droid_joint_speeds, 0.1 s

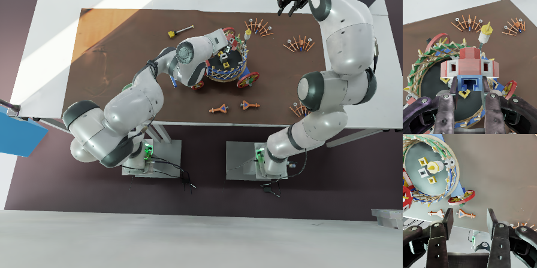R joints 13 2 -12 -81 10 78 -2, 527 -329 407, -10 16 -98, 10 -98 -17, 47. L joints 6 -24 -59 -132 -26 169 -8, 429 -74 328, 63 -45 -63, -48 -87 14, 31. Camera -219 11 1142, 25 1 -97, 3 -100 0

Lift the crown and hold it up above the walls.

[-0.21, 0.41, 0.06, 0.56, 0.62, -0.49, -0.19, 0.38, 0.00, 0.00, 0.00, 0.00, 0.00, 0.00, 0.00, 1.00]
